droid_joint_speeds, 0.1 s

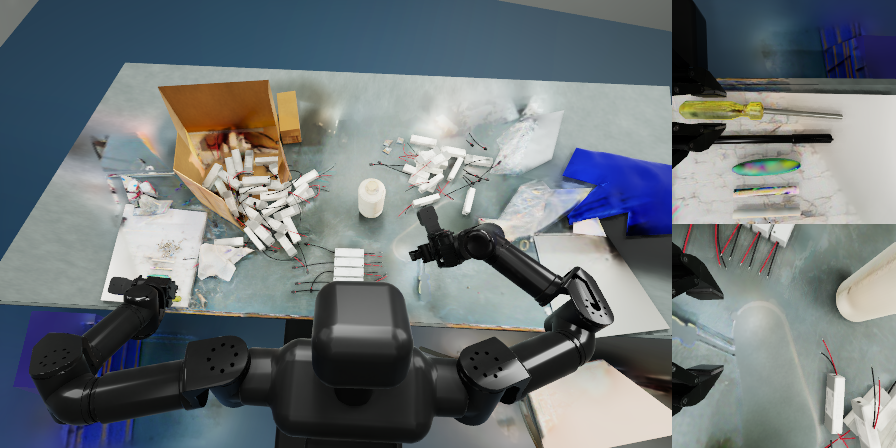R joints -56 -65 75 -114 -116 56 -46, 383 -239 111, 24 10 -97, 39 -92 0, 69. L joints -67 104 -115 -110 164 -15 45, 200 595 40, 1 21 -98, 100 -3 0, 28. Camera 37 37 1213, 36 1 -93, 5 -100 1

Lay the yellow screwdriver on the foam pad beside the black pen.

[0.00, 0.00, 0.00, 0.00, 0.00, 0.00, 0.00, 0.35, -0.02, 0.06, 0.04, -0.05, -0.03, 0.03, 0.06, 0.66]
